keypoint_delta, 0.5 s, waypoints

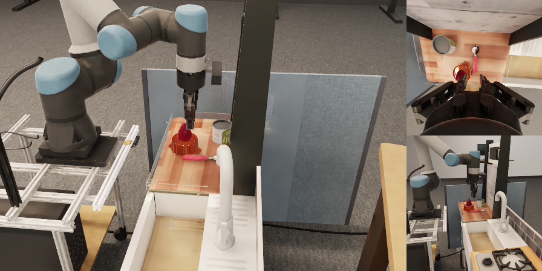R -34 534 935, -3 100 2, -4 2 -100, 33. Camera 668, 0 53 85, 100 0 0

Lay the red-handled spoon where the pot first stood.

R500497498500500496501500505
